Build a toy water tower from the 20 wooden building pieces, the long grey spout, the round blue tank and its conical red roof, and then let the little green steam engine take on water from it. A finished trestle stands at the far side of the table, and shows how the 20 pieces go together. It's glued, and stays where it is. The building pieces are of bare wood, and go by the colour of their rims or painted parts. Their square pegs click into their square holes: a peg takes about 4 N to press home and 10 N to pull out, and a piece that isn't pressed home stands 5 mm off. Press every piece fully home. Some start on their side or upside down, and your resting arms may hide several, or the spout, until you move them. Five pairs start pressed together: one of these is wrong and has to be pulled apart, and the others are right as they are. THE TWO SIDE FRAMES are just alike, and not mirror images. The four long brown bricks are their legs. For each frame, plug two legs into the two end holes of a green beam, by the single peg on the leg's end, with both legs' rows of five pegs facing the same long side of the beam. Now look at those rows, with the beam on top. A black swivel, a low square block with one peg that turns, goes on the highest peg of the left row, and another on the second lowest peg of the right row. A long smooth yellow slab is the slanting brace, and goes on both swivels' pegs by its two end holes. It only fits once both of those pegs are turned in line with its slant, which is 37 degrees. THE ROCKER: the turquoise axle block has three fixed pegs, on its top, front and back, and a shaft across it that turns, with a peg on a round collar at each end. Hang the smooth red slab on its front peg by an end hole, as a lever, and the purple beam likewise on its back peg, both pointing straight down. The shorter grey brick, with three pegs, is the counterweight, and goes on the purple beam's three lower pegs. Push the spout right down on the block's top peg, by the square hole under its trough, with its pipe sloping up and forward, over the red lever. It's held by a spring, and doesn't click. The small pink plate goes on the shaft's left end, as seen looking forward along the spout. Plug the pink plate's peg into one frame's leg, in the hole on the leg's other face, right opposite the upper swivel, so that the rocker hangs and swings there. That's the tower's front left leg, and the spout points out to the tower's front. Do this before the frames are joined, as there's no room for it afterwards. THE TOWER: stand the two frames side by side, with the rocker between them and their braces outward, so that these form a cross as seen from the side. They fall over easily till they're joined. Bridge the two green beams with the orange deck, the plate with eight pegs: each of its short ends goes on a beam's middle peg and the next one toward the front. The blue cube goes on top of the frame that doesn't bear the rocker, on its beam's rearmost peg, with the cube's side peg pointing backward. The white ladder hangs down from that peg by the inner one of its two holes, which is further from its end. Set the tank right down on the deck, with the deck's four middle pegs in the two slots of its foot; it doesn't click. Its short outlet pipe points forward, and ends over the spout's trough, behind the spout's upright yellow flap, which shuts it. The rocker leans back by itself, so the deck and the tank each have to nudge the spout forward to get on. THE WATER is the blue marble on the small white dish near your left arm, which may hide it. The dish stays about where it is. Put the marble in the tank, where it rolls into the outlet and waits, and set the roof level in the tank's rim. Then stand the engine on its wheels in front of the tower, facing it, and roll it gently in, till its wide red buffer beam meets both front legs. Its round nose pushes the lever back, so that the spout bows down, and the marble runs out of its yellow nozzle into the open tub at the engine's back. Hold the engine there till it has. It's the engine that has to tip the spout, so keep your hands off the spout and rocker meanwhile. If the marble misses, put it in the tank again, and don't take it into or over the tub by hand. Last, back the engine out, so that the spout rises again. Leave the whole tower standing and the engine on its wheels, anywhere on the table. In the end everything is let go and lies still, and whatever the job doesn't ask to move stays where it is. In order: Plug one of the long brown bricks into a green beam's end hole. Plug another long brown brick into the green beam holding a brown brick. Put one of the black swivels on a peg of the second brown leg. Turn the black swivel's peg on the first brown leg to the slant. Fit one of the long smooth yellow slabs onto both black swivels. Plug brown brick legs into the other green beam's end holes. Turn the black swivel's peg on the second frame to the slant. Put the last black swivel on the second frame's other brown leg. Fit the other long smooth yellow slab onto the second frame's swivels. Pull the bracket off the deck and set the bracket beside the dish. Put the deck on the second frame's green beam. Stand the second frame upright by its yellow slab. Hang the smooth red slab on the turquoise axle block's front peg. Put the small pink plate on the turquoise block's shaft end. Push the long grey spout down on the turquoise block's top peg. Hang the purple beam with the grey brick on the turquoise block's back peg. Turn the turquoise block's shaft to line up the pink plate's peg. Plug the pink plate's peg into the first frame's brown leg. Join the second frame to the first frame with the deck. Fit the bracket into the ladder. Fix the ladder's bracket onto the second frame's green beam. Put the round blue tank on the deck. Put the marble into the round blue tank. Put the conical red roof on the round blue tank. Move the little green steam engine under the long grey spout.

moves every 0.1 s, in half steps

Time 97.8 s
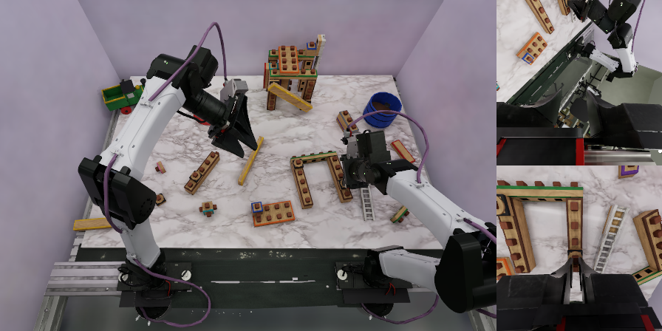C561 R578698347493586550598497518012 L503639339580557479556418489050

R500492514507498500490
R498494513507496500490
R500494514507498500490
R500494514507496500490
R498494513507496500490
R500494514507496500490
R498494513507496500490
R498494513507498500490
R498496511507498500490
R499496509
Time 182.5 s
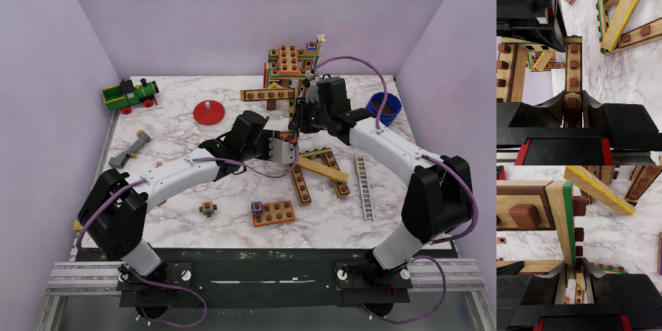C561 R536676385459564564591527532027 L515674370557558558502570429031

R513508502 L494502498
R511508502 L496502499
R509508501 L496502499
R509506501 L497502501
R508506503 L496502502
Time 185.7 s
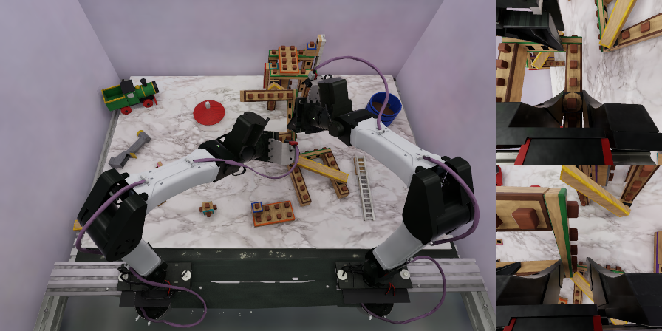C561 R538676386460564566592525531045 L514675370555559559502570428031

R498506496 L503496499
R498504496 L503498499
R498504496 L503498499
R498504496 L503498499
R498504496 L503498499
R498504496 L503496499
R498504496 L503496499
R498504496 L503496499
R498504496 L503496499
R499504497 L503496499
R513480484 L502498501
R528456473 L500498500
R537434459500502500500 L500498500
R529438467 L488510497491484499490
R517446485509500501500 L476526486479470498490
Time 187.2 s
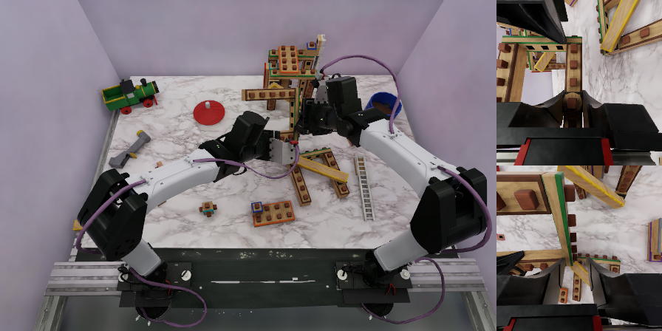C561 R542672380462567564592525529045 L515674370557557559504570429031

R507466500509498501500 L465538477471460497490
R501478510509498501500 L464548467463454497490
R498476513511498502500 L461552457459452497490
R497472515512498503500 L463554451459450497490
R497472515511498505500 L462552448460448495490
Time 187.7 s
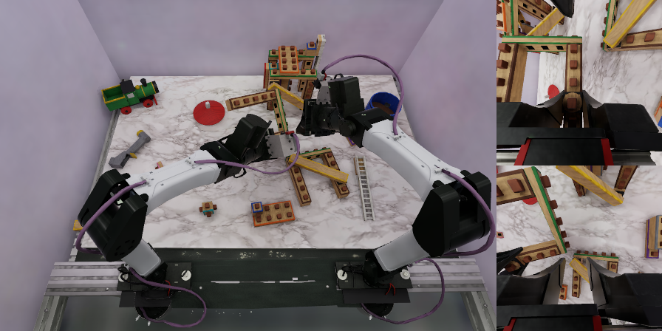C561 R543672379463568563593524529045 L510678368546562564528558424031

R496474514511498505500 L459548449462446496490
R494474513509500504500 L457546450463446497490
R492476512509500504500 L455542448465444498490
R493480507508500503500 L455538448468442498490
R494482506505500503500 L457534450472442498490
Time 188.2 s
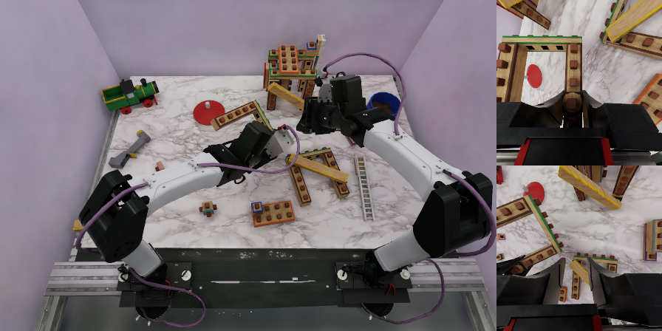C561 R543670380462565565592525530045 L506683362532569565554543428031

R495488504 L456528451475440498490
R498494503 L454524453477440499490
L452522456481438499490
L453522459483438501490
L457524464486436503490
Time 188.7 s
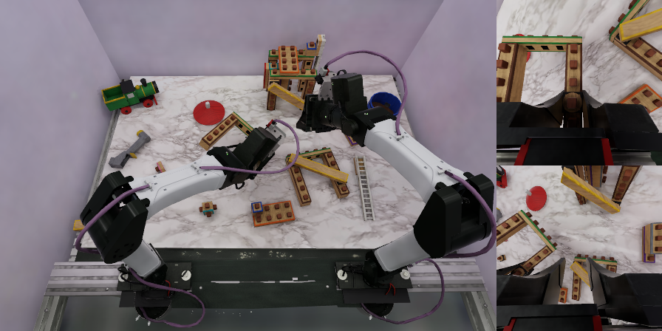C561 R543668381461564566592525530045 L503685357519572567578530445031

L460526466488436504490
L469532475491436503490
L473544480491436506490
L475554483493436510490
L476554486495438511490
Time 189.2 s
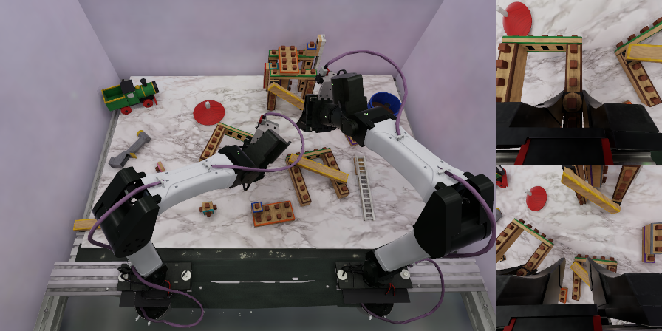C561 R543668381461564566592525530045 L505687357505572570595518474031

L478550490499438512490
L477544492505438511490
L476542493509438511490
L474544492511440512490
L471544493513442513490
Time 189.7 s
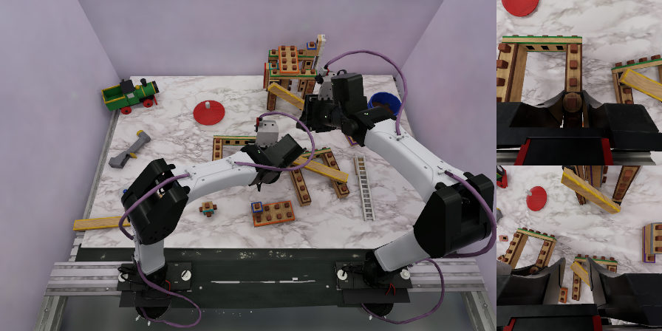C561 R543668381461564566592525530045 L510692360490568572600507507031

L470542495517444514490
L469540496522446514490
L469538496523446515490
L464540493520458520490
L457540488515468524490
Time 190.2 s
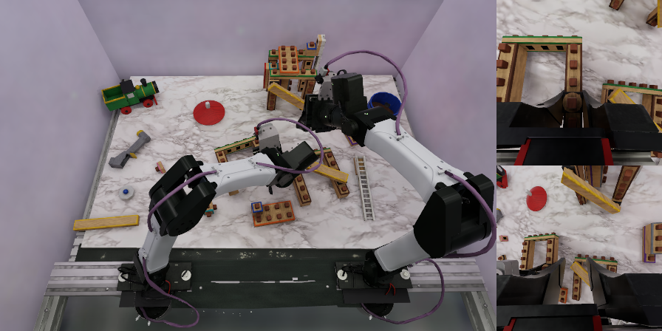C561 R543668381461564566592525530045 L515697364477562575594492534031

L449540483509478530490
L447536482507484533490
L450536481504486534490
L453538481503488535490
L453536481503490535490
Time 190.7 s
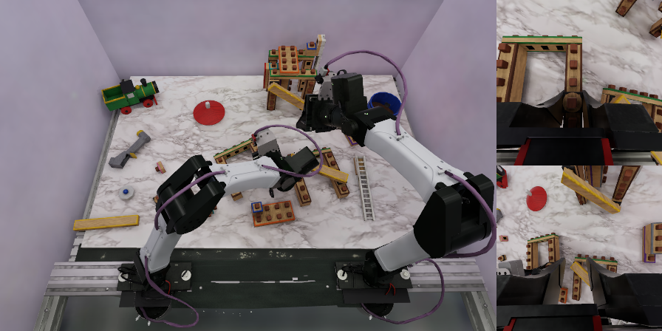C561 R543668381461564566592525530045 L515701364473559576590487542031

L454532482503492535490
L454528479499494533490
L454528479497494534490
L453528476496496536490
L453528476496496536490
